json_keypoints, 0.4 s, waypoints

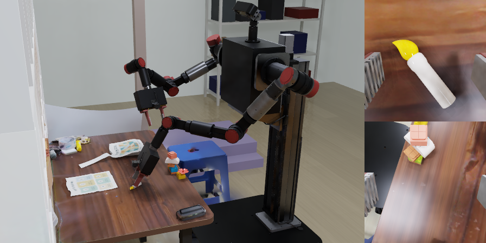R 416 -127 218, -12 48 -87, 97 25 1, 70. L 575 68 35, 49 -7 -87, -14 -99 1, 60. Camera 946 1676 904, -32 -88 -34, -94 34 0
{"right": {"points": [430.0, -184.1, 322.8, 372.5, -138.2, 217.8, 459.4, -115.6, 218.6]}, "left": {"points": [515.9, 76.4, 139.7, 569.0, 28.1, 35.6, 580.0, 107.1, 35.1]}}

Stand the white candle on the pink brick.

{"right": {"points": [429.3, -182.2, 320.9, 371.3, -136.7, 216.2, 457.8, -113.6, 216.6]}, "left": {"points": [519.5, 78.8, 123.9, 572.7, 31.4, 19.8, 583.5, 108.7, 19.3]}}
